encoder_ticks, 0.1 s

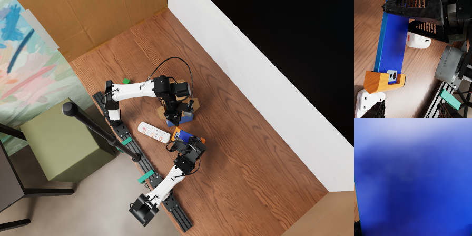R joints 12 62 43 -32 -19 -103, 274 -137 161, 50 43 -75, 67 36 65, 76. L joints -31 100 106 -80 36 12, 260 -21 280, -11 -61 -78, -71 -50 49, 35. Camera 56 -272 1349, 19 24 -95, 81 -59 1
2184,2759,2537,1681,1827,882,76,1695,3185,3253,1139,2458,2188,35

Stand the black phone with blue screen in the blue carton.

2207,2684,2515,1722,1789,873,35,1695,3185,3253,1139,2458,2187,34
